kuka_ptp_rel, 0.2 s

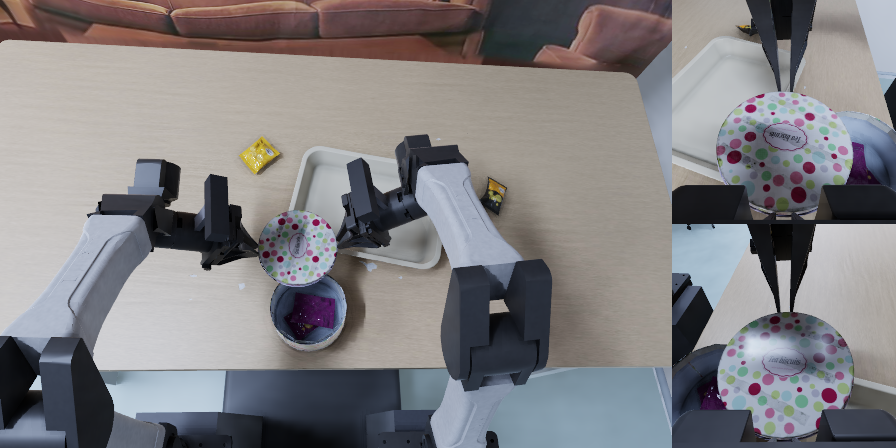R joints 6 113 88 -70 -58 -93, 340 -66 111, -14 84 -53, 99 12 -6, 12. L joints -2 97 68 -48 57 74, 323 93 116, 9 -84 -54, -99 -12 1, 12. Camera 51 -35 838, 41 -2 -91, -1 -100 2

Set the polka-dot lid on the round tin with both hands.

R: PTP_REL {A1 0.00, A2 0.10, A3 0.21, A4 -0.24, A5 -0.01, A6 -0.16}
R: GRIP(12.8)
L: PTP_REL {A1 -0.03, A2 0.07, A3 0.09, A4 -0.08, A5 -0.10, A6 0.03}
L: GRIP(12.0)
